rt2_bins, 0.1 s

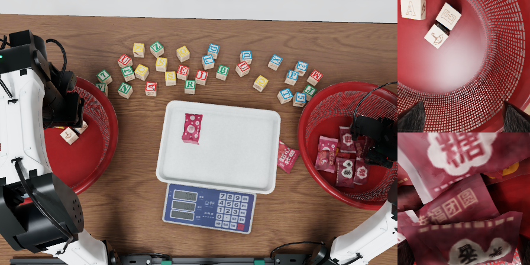R 306 -446 43, -2 1 -100, 89 -46 -2, 81. L 320 343 185, -1 0 -100, 0 -100 0, 62. Camera 27 70 913, 35 -4 -94, -1 -100 4

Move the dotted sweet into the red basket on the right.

0 128 127 133 127 127 128 47 128 128 128 128 128 128 97
